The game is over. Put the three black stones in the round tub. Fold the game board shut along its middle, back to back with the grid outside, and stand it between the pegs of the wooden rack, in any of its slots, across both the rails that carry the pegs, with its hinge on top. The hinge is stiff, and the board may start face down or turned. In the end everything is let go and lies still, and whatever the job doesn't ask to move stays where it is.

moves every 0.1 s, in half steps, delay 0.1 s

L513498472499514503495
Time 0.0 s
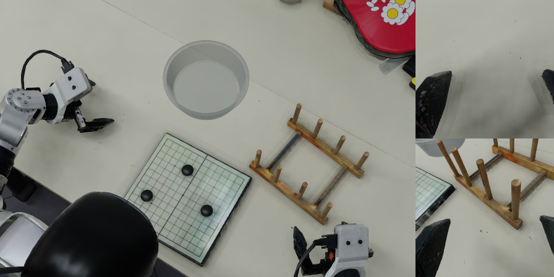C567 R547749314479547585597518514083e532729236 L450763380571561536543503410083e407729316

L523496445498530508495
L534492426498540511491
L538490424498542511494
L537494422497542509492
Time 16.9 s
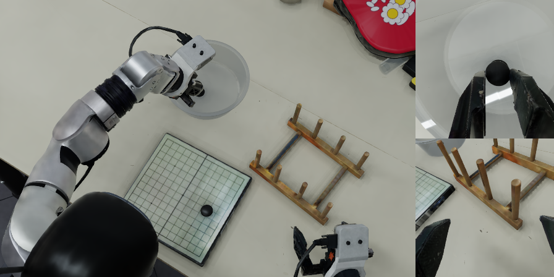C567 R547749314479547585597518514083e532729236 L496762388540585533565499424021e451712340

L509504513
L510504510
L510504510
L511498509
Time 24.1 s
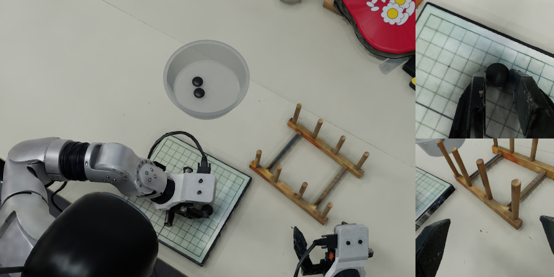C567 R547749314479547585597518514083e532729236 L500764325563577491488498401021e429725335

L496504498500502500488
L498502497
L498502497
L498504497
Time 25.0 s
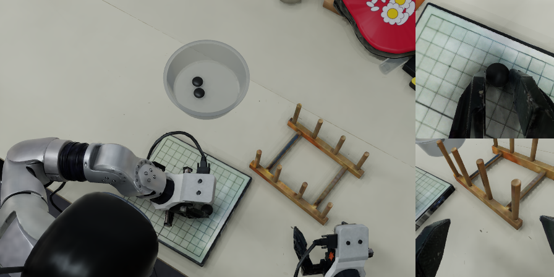C567 R547749314479547585597518514083e532729236 L500764325563577492488499401021e429725335

L502434564498470504490
L507446578497470499490
L505464582498468501490
L505468589500468500490
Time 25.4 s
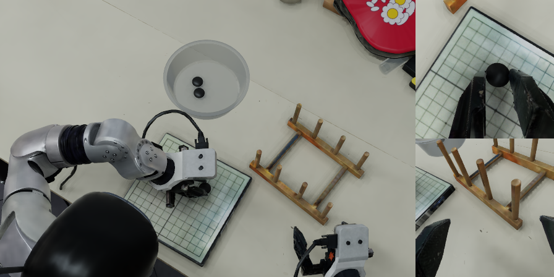C567 R547749314479547585597518514083e532729236 L499756335560580500503498400021e432721337

L505468589500468500490e507462517
L506470590500468500490e508458516
L506470588499468498490
L507474585497470499490
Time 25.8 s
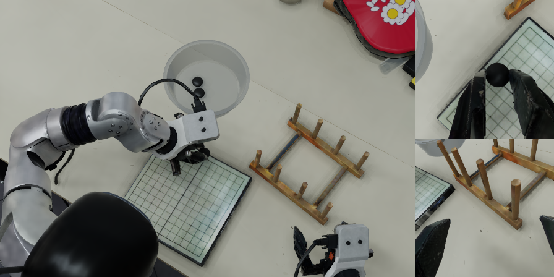C567 R547749314479547585597518514083e532729236 L499753350556582512521499402021e434716340

L505472589499468498490
L502476593500468500490
L501484594501468502490
L499486595501470502490
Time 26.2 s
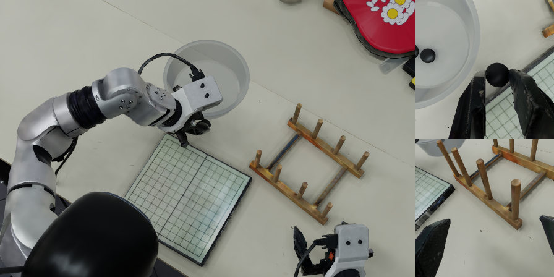C567 R547749314479547585597518514083e532729236 L500750364552583519538497408021e438712342

L494502591503470501490
L491516590504472499490
L494520584504476499490
L498506564506482498490
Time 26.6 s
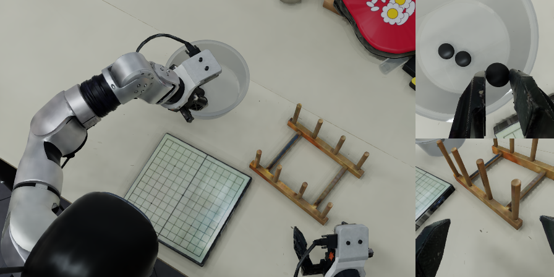C567 R547749314479547585597518514083e532729236 L498754377546585526552498415021e443709342

L501510545506488498490
L509516530505494497490
L514518527505496497490
L509512528507496496490
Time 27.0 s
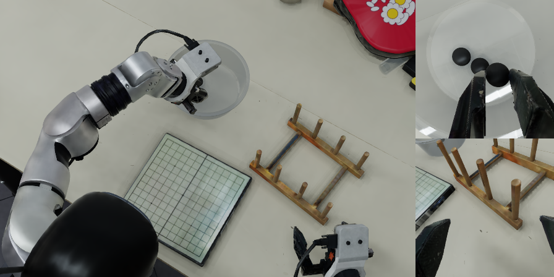C567 R547749314479547585597518514083e532729236 L498760383543586528557498418021e448710342

L507506524508498497490
L509502520507498496490
L507504517
L507502517
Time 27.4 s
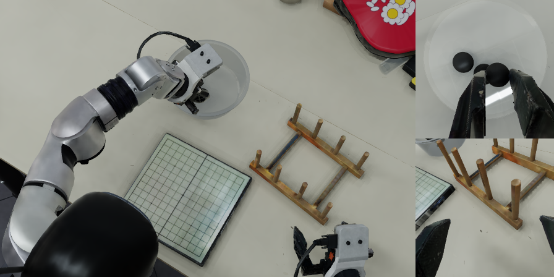C567 R547749314479547585597518514083e532729236 L499763385543585530558498419021e450711341

L507502517
L506498515
L504494517506498498516
L505490514506498498516
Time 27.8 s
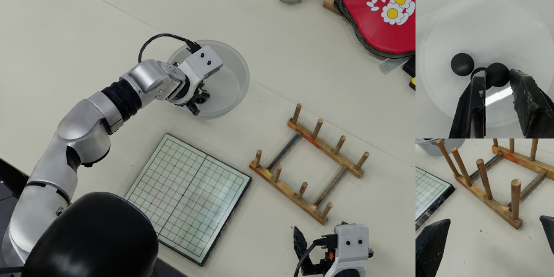C567 R547749314479547585597518514083e532729236 L499766386543585530559498419023e452712340

L505490511504500499512
L505486511
L505486511
L508480512508500497500
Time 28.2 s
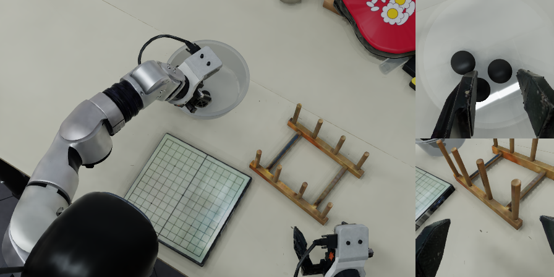C567 R547749314479547585597518514083e532729236 L499767386543586529559498419036e453712340

L511480512507500496500
L510484508
L504490507
L501496502
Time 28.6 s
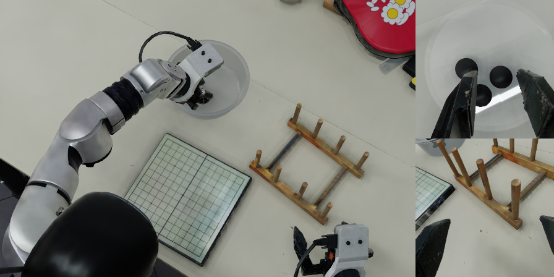C567 R547749314479547585597518514083e532729236 L500765387544584531559500419036e453711340

hold
hold
hold
hold
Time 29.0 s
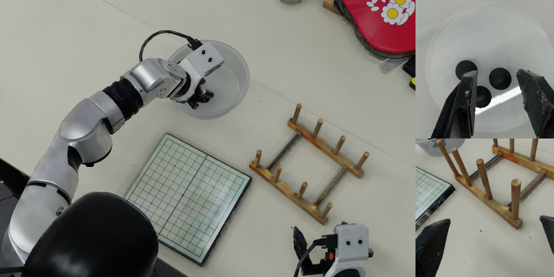C567 R547749314479547585597518514083e532729236 L500765387544584532559499419036e452711341

L493472493506510501500
L487444487510518500500
L487426477512526499500
L499454474504520499500
L495460472509526499500
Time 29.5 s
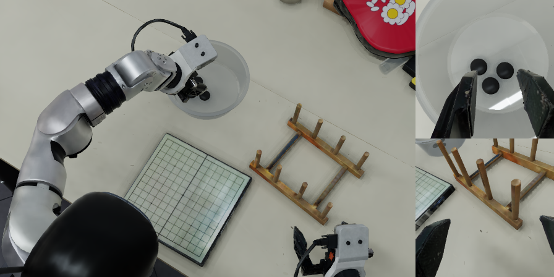C567 R547749314479547585597518514083e532729236 L497755387547582533551505414036e444708342

L488454472513532498500
L480462467519540497500
L483486461519544499500
L484496462521544498500
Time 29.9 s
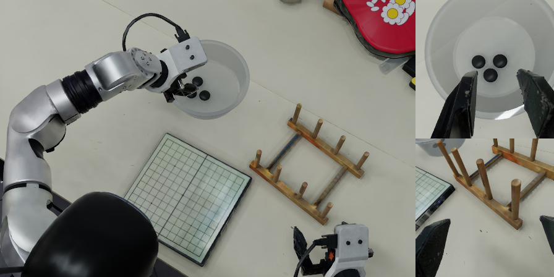C567 R547749314479547585597518514083e532729236 L493748383553579530535512407036e434705342

L485494464522544497500
L482496466522544497500
L483494468521544495500
L483494468521544495500
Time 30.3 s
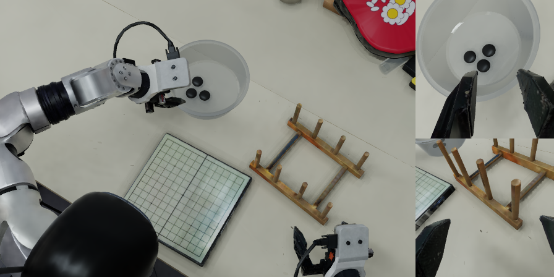C567 R547749314479547585597518514083e532729236 L488748377561575524510523403036e424704339

L481494469523544494500
L480494467524544496500
L479496469524542496500
L476500468522542497493
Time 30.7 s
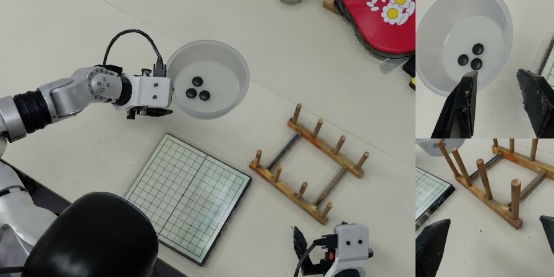C567 R547749314479547585597518514083e532729236 L484747372568571517487535407036e416702336

L473504467522542497493
L471504469522544497491
L468506471522542497494
L465506473522542497493
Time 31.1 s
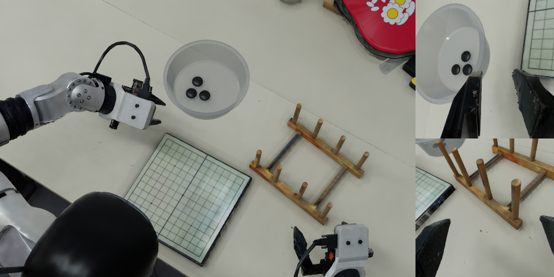C567 R547749314479547585597518514083e532729236 L479748366573568508464547419027e411701332

L464508471522540497495
R480504485499486496491 L464508471522540497492
R458510470496470491491 L462508473522540497494
R444512463495458486486 L462508473521540498492
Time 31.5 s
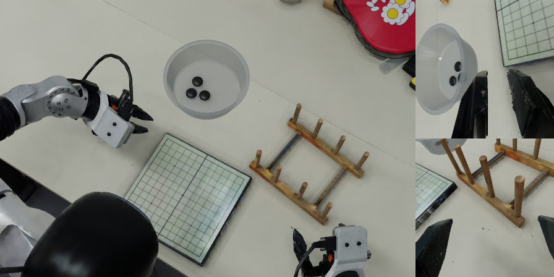C567 R546750312475548584597518518077e532728235 L473749361575566497446558439017e409700330

R442510467497456485490 L459510472521538498495
R439512478498456487490 L459510472521538498495
R440514490497456488494 L459510472521538498500
R438520505497456488500 L466512475521538498500
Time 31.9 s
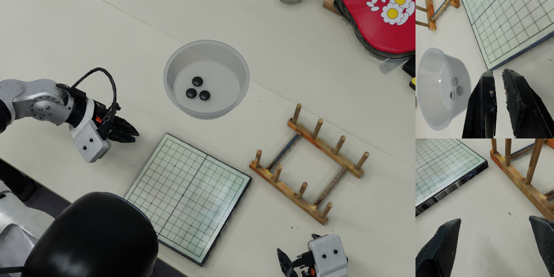C567 R536752307459553575590511542062e532726232 L467751355574566487435565462009e408701330

R439522517495456486500 L472518476521538498500
R439526524494456487500 L479524480522538500500e506534506
R441530523492456488500 L482528483522538500500e509538506
R441532520492458488500 L488526489522538497500
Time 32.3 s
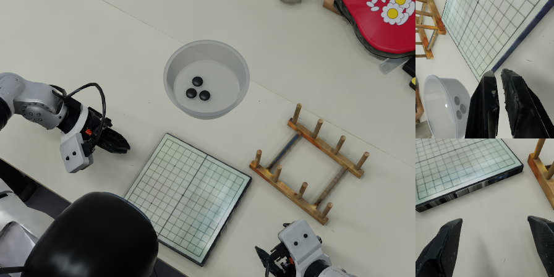C567 R526755311446558561576504564061e535726238 L464754350570567477429570488007e409704331

R445530518492462488500 L488522493522534500500
R462524511493474493500 L488518496516522502500
R468520510494478494500 L488514496513518501500
R471516510494478494500 L492512496509516499500
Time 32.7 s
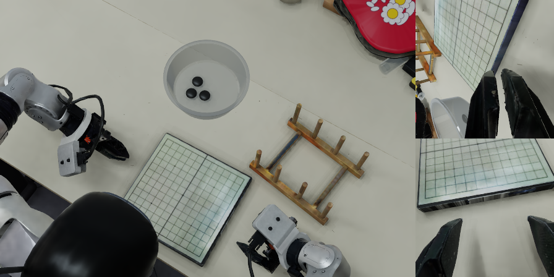C567 R517759315438563547562502579061e537727246 L463758349566570471430571510007e412710332

R472514512497480495500 L493516493507516500500
R478514507497484495500 L492514496507512500500
R482510505498486497500 L493510497507510500500e499488503
R489504505498490497500 L496510493506512498500e499486503
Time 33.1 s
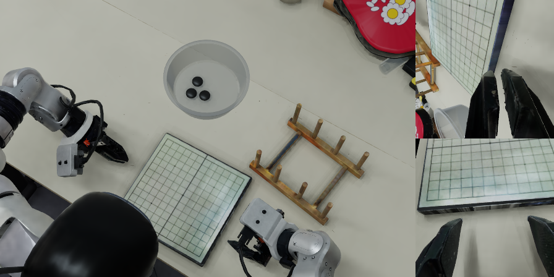C567 R513761317435566539553502585061e538728251 L462760348563571468432570521007e413711332

R495502503 L493518490507516500500
L491522487507518500500
L493518490508518502500
R497498502 L496512493506510501500
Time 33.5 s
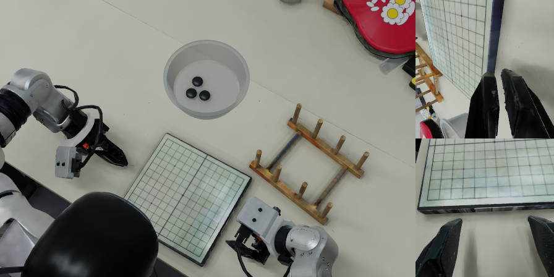C567 R512761317435567536550502586061e538728252 L462762346560572466435569532007e413710333

R497498502 L498508497
L497504499
L494504499
L496504498
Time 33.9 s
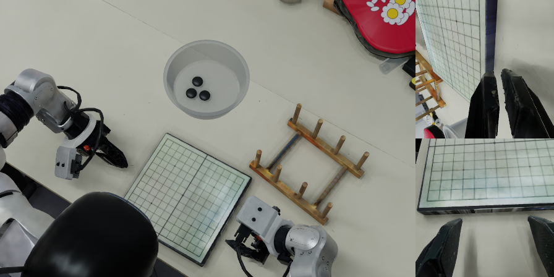C567 R512761317435567536550502587061e538728252 L462763346559573465437568537007e413710333

L496504498
hold
hold
hold
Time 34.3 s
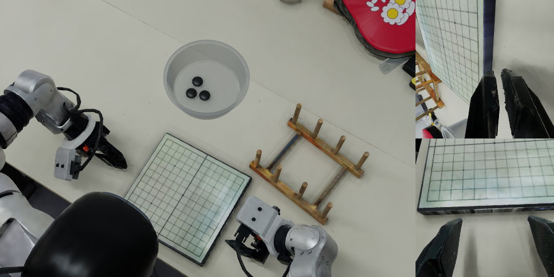C567 R512761317435567536550502587061e538728253 L461763346559573465436568536007e413710333

hold
hold
R498512501503500501500 L504508499
R497524502 L509518496
R497534502503500498500 L511526495
